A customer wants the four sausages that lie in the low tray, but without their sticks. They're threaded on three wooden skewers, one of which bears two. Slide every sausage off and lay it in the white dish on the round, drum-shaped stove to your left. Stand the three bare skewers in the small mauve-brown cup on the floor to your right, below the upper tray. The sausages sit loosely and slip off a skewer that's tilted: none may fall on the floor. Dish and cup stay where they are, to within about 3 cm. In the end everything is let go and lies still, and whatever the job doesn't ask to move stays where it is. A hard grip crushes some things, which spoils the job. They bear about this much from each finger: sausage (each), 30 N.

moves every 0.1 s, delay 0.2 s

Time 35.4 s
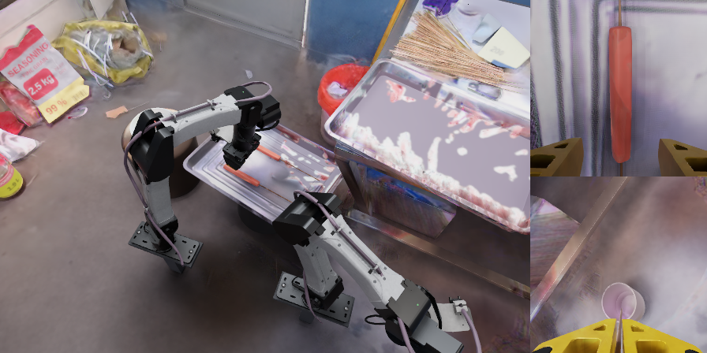C556 R592713304564566540517539409002 L478715410485598510554500584040

hold
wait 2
R501508504 L499509500
R502516507 L499517499
R502525511 L500527500
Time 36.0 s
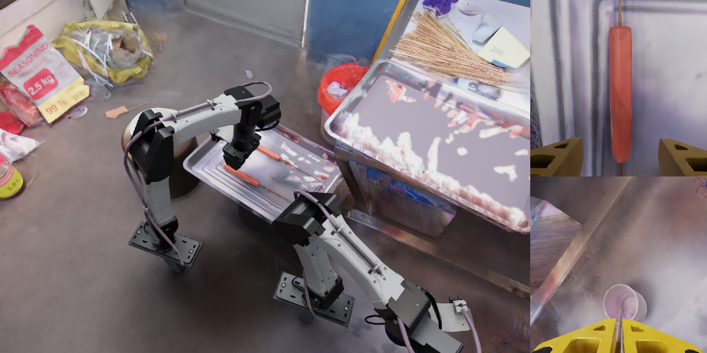C556 R592713304565565540517539410002 L478715409484598510554500584040

R502529515 L501531501
R501531515 L500532501
R500532514 L499532500
R500532513499502503500 L500528500
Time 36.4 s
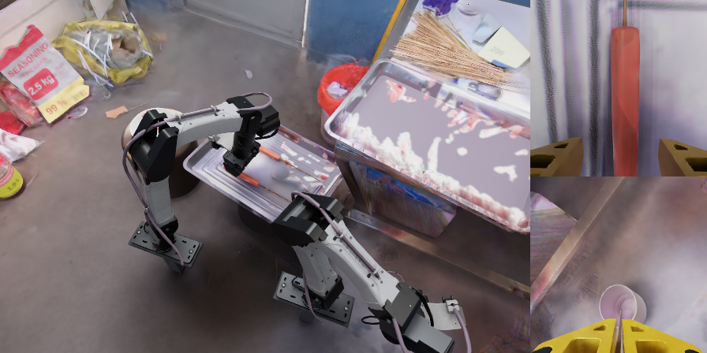C556 R593722307565564541518539410002 L478724409484598510554500584040

R500533512500502503500 L500525500
R500529510500502503500 L500521501
R500527509501502504500 L500520501
R500520507500502504500 L500515501
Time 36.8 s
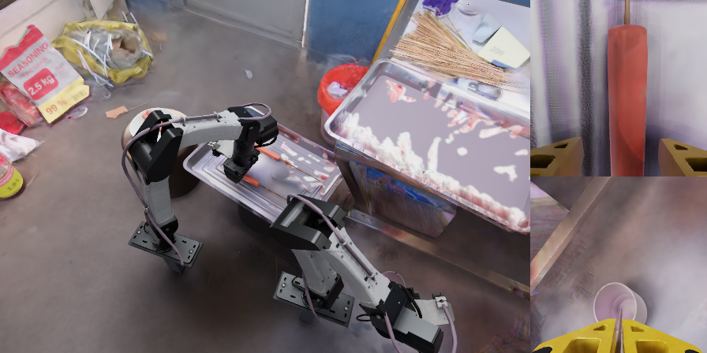C556 R593733311566564541519538409002 L477732409485598510554499584040

R500514505500502503500 L500512501
R500507502499502502539 L501509501499499501495
R500504501499501502539 L501509501499499501495
R501502500499501502519 L501509501499499501492
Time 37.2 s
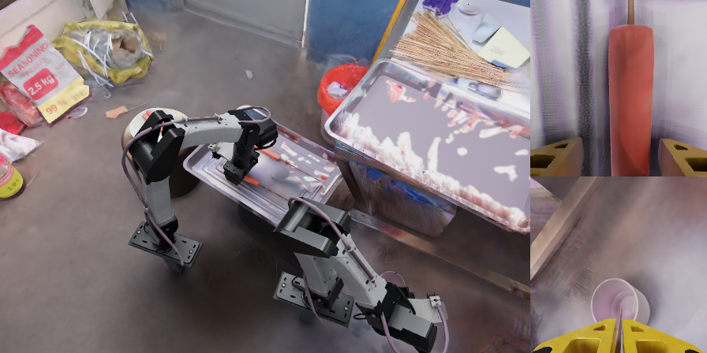C556 R593739313565564541518539410011 L477734409485598510554499584039

R502501500 L501508502499500501492
R502501500 L500507501499500501492
R502501500 L500504501499500501492
R502501499 L500504501500500501492
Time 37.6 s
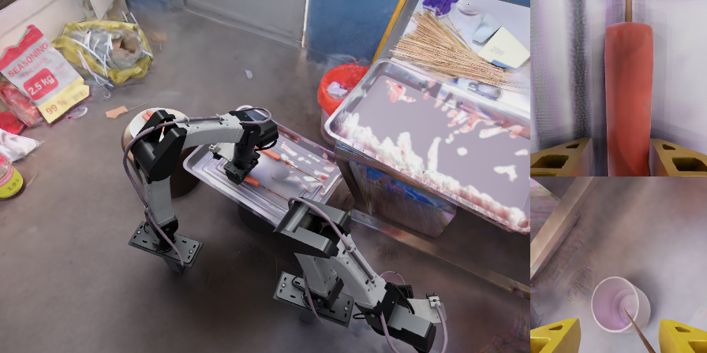C556 R593739314565565541517540410039 L477735409485598510554500584028

R502500498 L500504501500500501492
R502499499 L500504502500500501492
R502499499 L500503502500500501492
R502498499 L500503502500500501493
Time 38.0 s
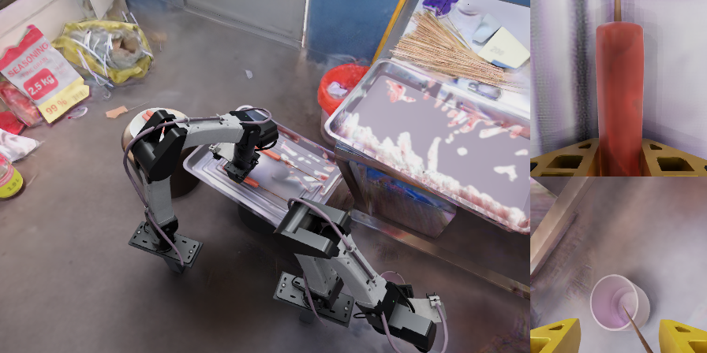C556 R593740314564566540516539409039 L477735409485598510554500584017

R501498499 L500503502500500501495
R501498499 L500503501500500501506
R501488497 L500493502501500500500
R501477495 L500482502
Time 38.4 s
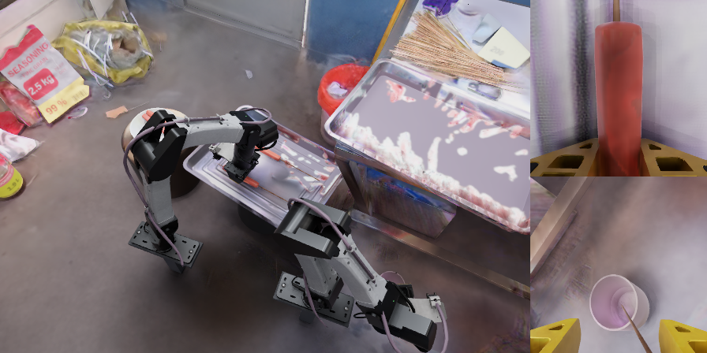C556 R593740314564566540516539409039 L477735409485598510554500584017

R498468502500500500500 L497469506502500499500
R496463508500500499500 L497457512504501497500
R489472519501501502500 L493453521506502495500
R486480527503502505500 L487451528507503494500
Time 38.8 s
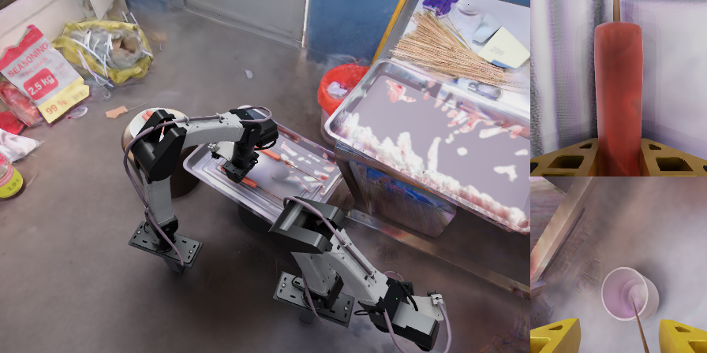C556 R590735315560568542514543411039 L476733408482598507554503584017

R483486530505503507500 L481454532507504494500
R481489530506504509500 L478457534507506495500
R478491530506504509500 L475459533507507496500
R477492530507504509500 L474459533507508496500
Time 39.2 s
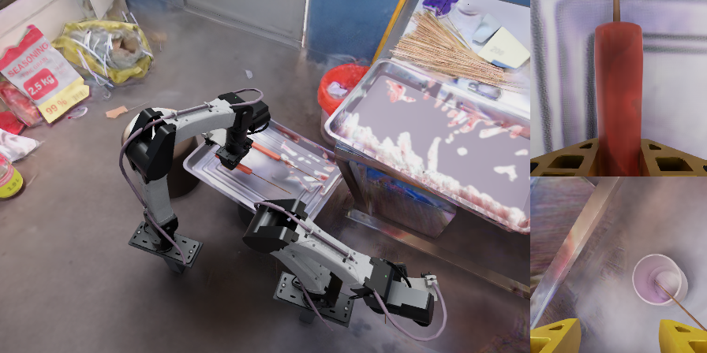C556 R585729326555570546514546412039 L471724415484598508553501585017

R476492529507503509500 L474459532507508496500
R475494529508502510500 L473458532507508497500
R474495528508501509500 L474459531507508497500
R474494528509500509500 L474460531507508497500
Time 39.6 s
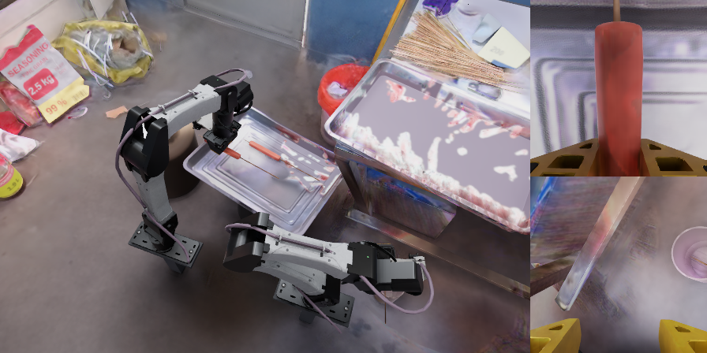C556 R577726337548571552513552416039 L463717424487599509555500583017

R473494528509499509500 L477466526506508498500
R472495527509499510500 L481471521504507498500
R470495526509498510500 L490479512503506499500
R470495525509498511500 L495485507503505499500
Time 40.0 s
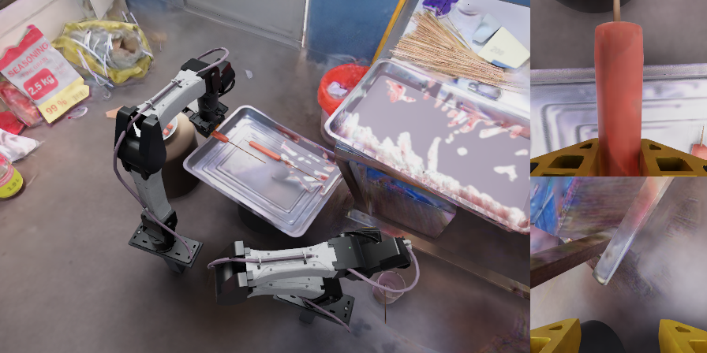C556 R568722349540568561517561422039 L455708434489598514559495581017

R471496524509497511500 L499487503502504499500
R472496524510497511500 L499487503502502499500
R472496524510496511500 L499487503503501498500
R471498523509496512500 L499487503503501498500
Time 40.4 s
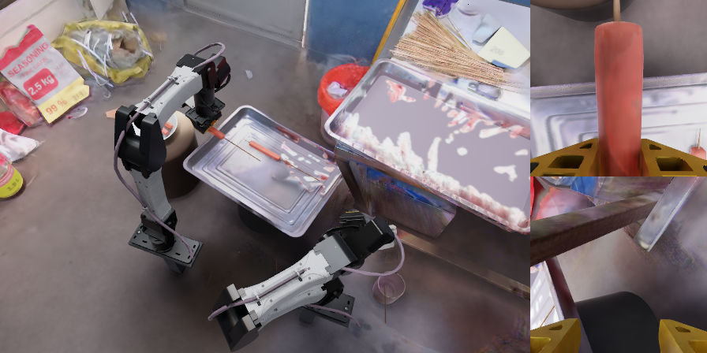C556 R556718359527563572520570431039 L453707435489598514562496579017

R472498522508496512495 L499489502503501498500
R473498522508496512500 L499490501
R473499521507496512500 L499493499
R473500521507497512500 L499494499
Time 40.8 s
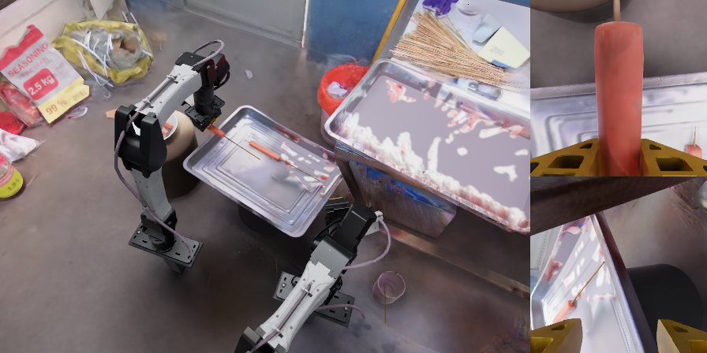C556 R545714369511555583522580444036 L453706436490598515562494578017

R473500521506497512500 L499494499
R473502521505498512500 L499496499
R474504521504498513500 L500498500
R474506521503499512500
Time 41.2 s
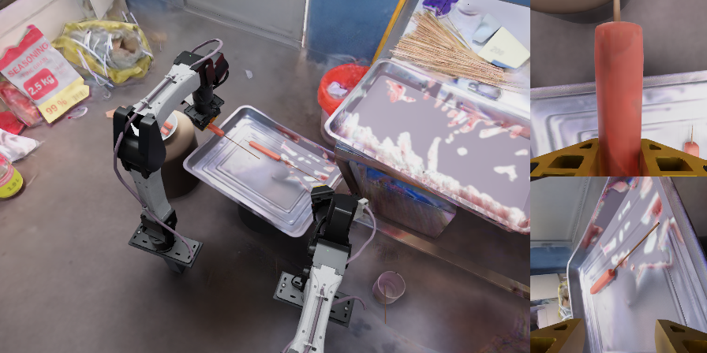C556 R533709378494544590520589458035 L453704436491598516563493578017

R475506520503499512500
R474506520503500511500
R474506519503501511500
R474507519503501511500
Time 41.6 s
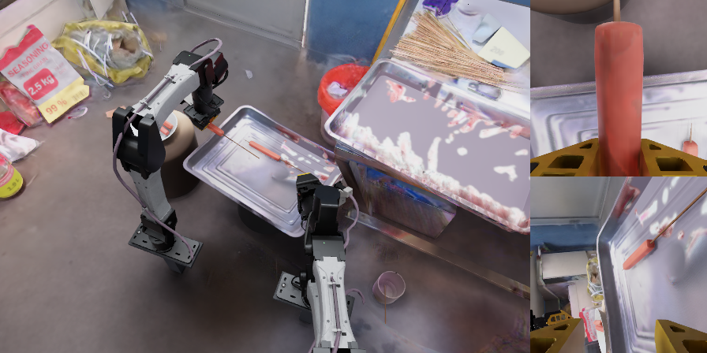C556 R521706386481533593513594469035 L453704436491598517563492578017

R475507519503502511500
R477507517503502509500
R487509511500503506500
R492510509499504505500
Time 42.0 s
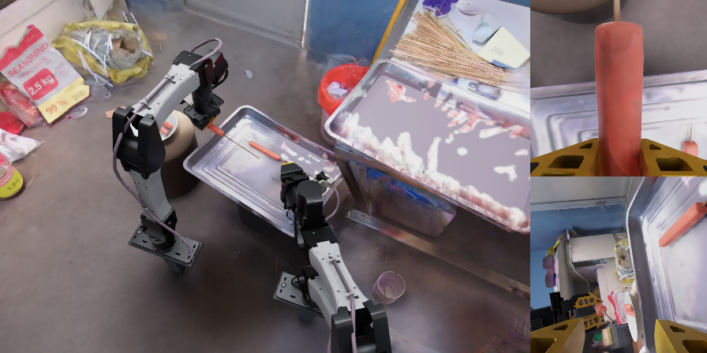C556 R508703394472520594502598479035 L453704436491598517563492578017

R492505508502504505500
R490505508502503504500
R493508506500503503500
R497508504499503502500
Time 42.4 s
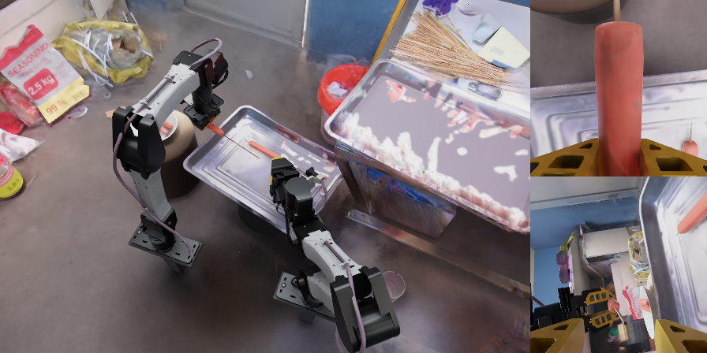C556 R502702398470515594495598483035 L453704436491598517563492578017

R498506503500503502500
R498504503501503502500
R497505503
R498505503500503501500
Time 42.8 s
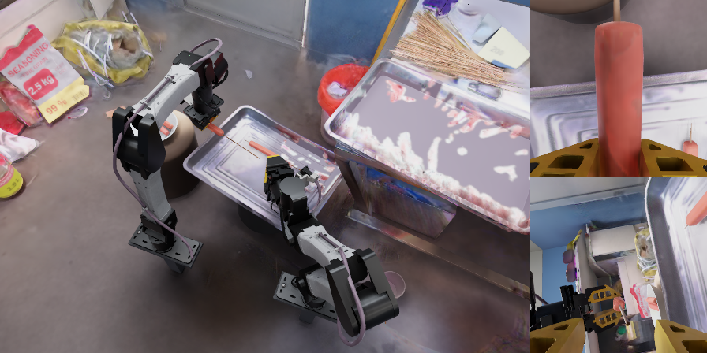C556 R499702400469512595491598485035 L453704436491598517563492578017

R498503503501502501500
R500502503
R501503502
R502502501
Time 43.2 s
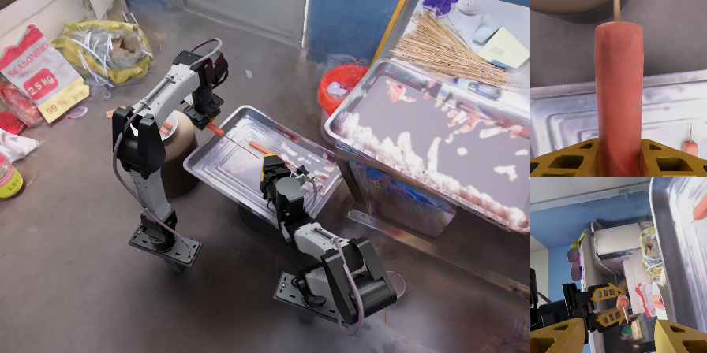C556 R496702401469510595489598487035 L453704436491598517563492578017

R503500500
R503500500
R503500500
R503500500
R502500500
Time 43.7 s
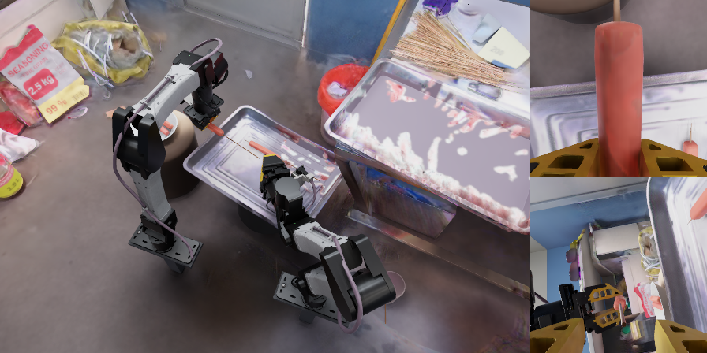C556 R496703401469510595489598486035 L453704436491598517563492578017

hold
hold
hold
hold
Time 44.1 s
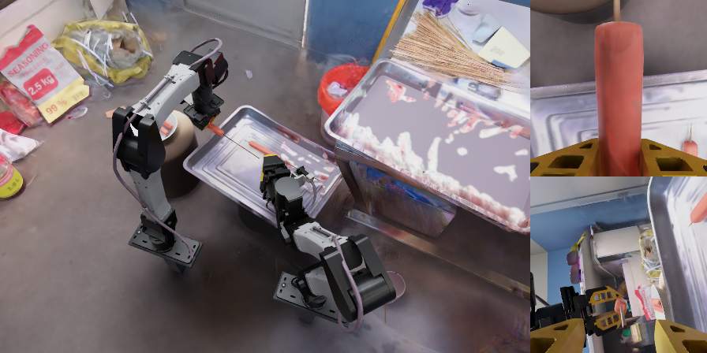C556 R497703401471510595489598486035 L453704436491598517563492578017

hold
L505499494
L511498487
L515498484
L516498483
L512499485
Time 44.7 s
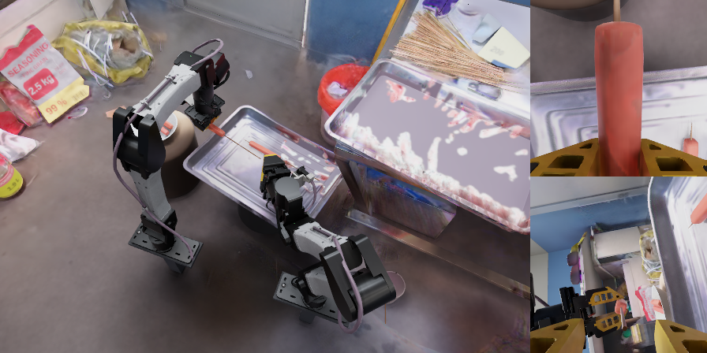C556 R497703401471510595489598486035 L454704435491598516563493578017

L509501486
L505502488
L504502489
L503503489
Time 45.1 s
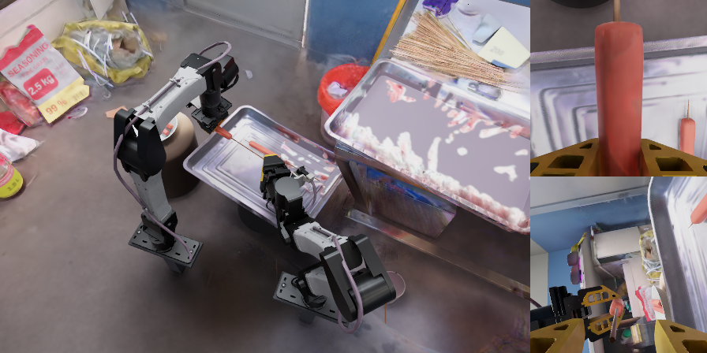C556 R497703401471510595489598486035 L460703432493598517563491577017

L504503488
L504503488
L501503490
R500500500500500501495 L499503492
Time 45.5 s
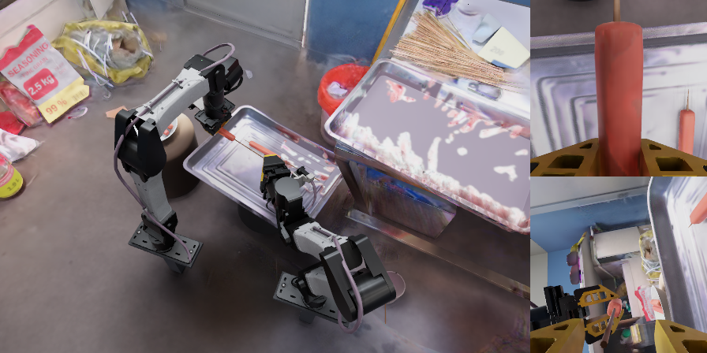C556 R497703401471510595489598486035 L462703430493598517562491578017

R500500500500500501495 L497503493
R500500500500500501492 L497504493499500503500
R500501500500500500492 L497503494499500503500
R500500500500500500492 L497503494
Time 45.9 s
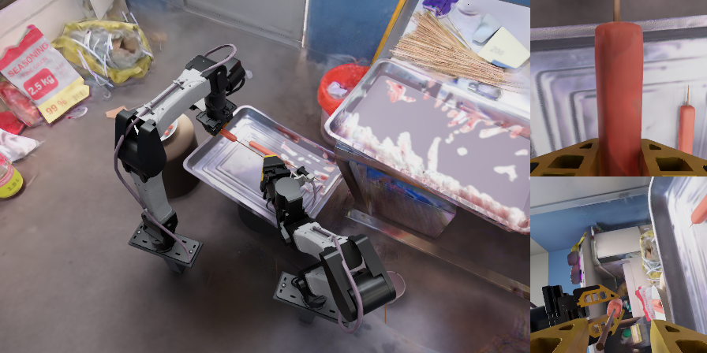C556 R497703401471510595489599487029 L463703429493598517562491578017

R500501500499500500492 L497503496
R500501500499500500492 L497503497
R500500500500500500492 L498502498
R500500500500500500493 L499501499
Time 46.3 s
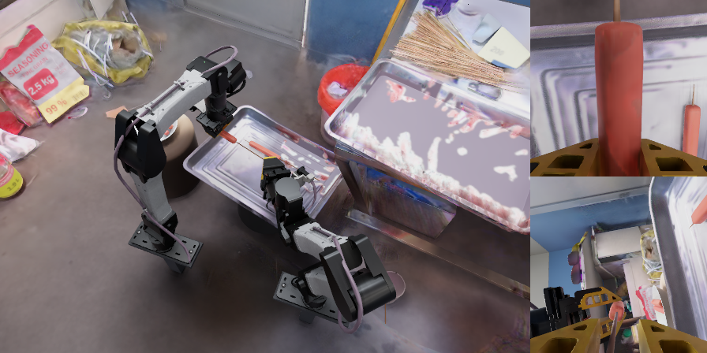C556 R497703401471509595489599487017 L463703428491598517562492578017

R500500500500500500495
R500501500500500500495
R500500500500500500495
hold
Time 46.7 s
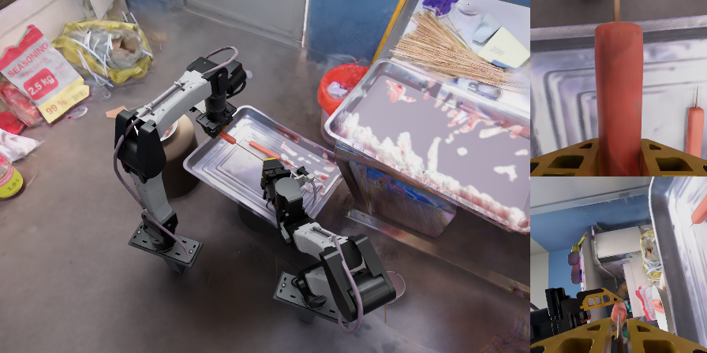C556 R497703401471509595489599487005 L462703427490598517562493578017

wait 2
L492500506
R500501500500500500506 L485500512
L476500520
L469500525
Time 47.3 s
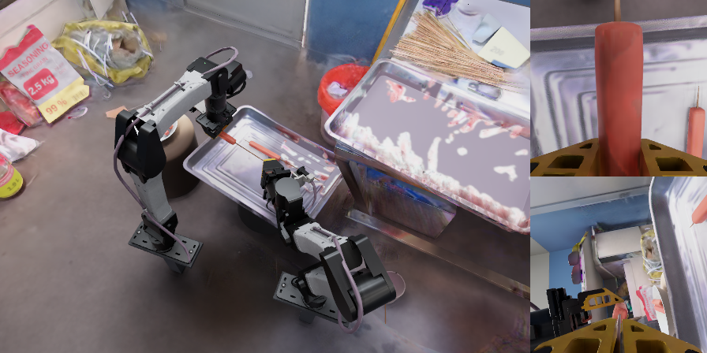C556 R497703401471509595489599487001 L462704428490598516562493578017

L467500528
L469500530501504500500
R502500501 L471500532501504499500
R502500501 L472500535501505499500
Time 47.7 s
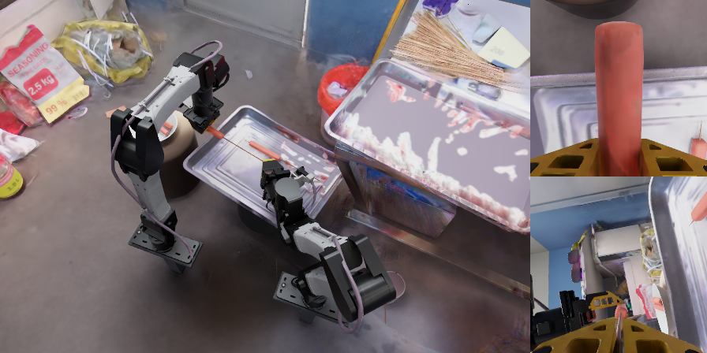C556 R496703401470509595489598487002 L451704433489598515559494580017

R502500501 L471501537501504500500
R502500501 L471501537501504500500
L471501536501504499500
L471501536501504498500
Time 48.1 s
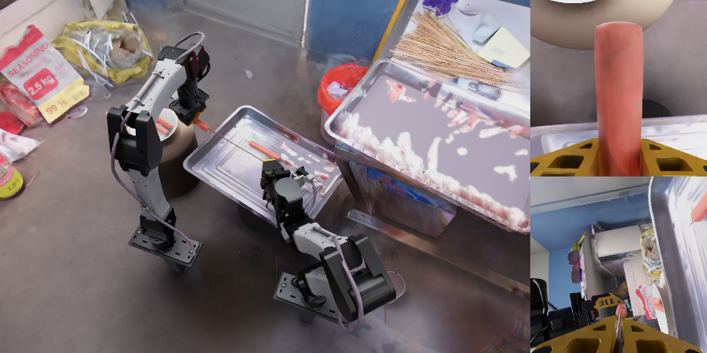C556 R497703401471509595489599487002 L440703441489598515560494580017

L471503535500504498500
L472504535500505498500
L470510528499504498500
L468515521499504499500
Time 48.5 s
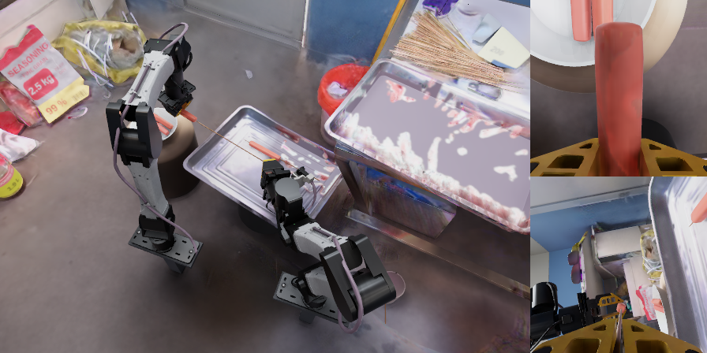C556 R497703401471509595489599487002 L430703450488598516560494580017

L468520515499504499500
L468525510498504499500
L468532503495504499500
L470531501495503499500
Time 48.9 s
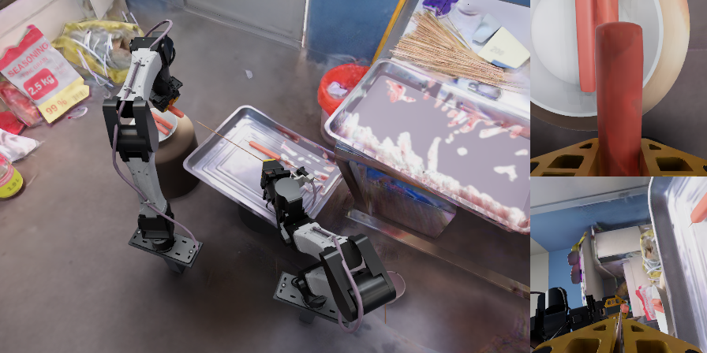C556 R497703401471509595489598487002 L419705455487598517560494580017

L479524501496503499500
L482522502496503499500
L484521503497503499500
L483522503497502499500
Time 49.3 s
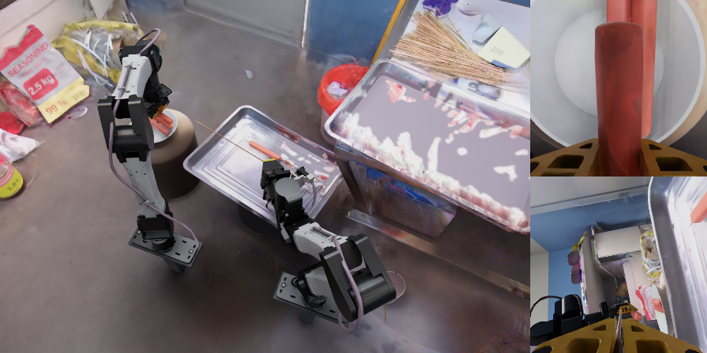C556 R497703401471509595489598487002 L410711454486598514561497579017

L484521502496502499500
L488519503497502498500
L489518503497502498500
L490518503497502498500
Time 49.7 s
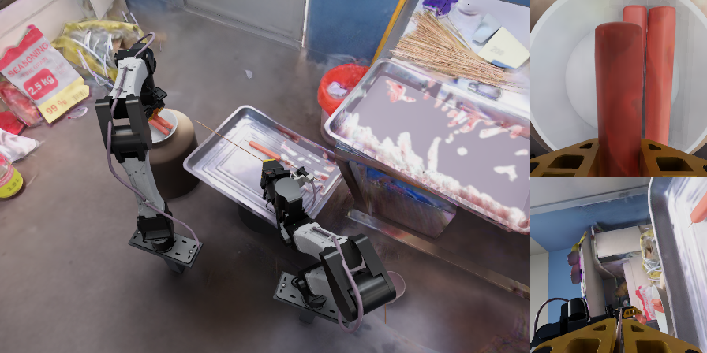C556 R497703401471509595489598487002 L405714454486598514561498579017

L490518503497501498500
L490519503497501498500
L490519503497501498500
L493517503497501498500
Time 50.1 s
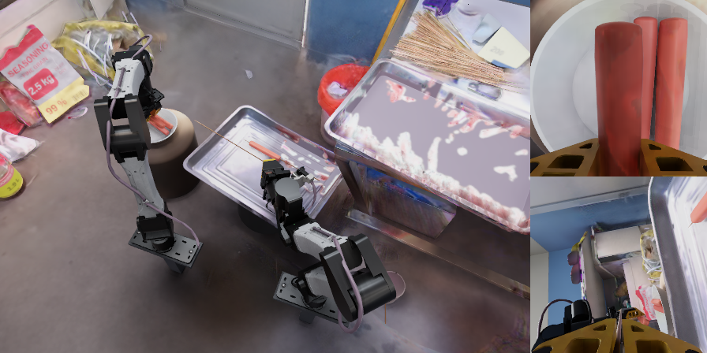C556 R497703401471509595489598487002 L403716454485598513562499578017

L495515503497501498500
L497514503
L497513503
L497513504
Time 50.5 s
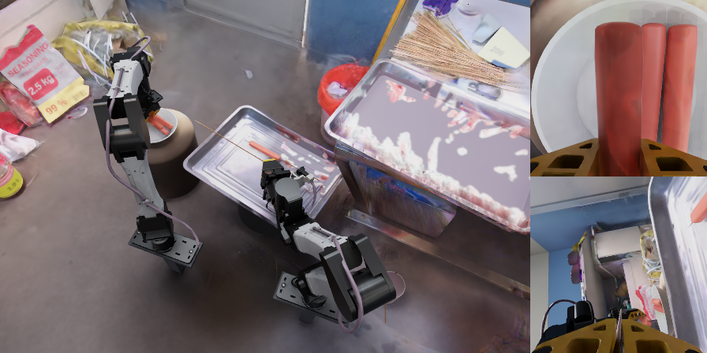C556 R497703401471509595489598487002 L402717454485598512562499578017

L497513504
L497510503
L499504503
L500501502
hold
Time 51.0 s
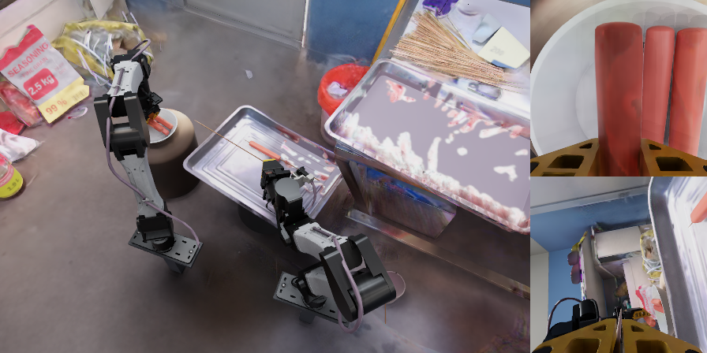C556 R497703401471509595489598487002 L401720454486599510562501578017

hold
hold
hold
R507494496497503500500 L500508501
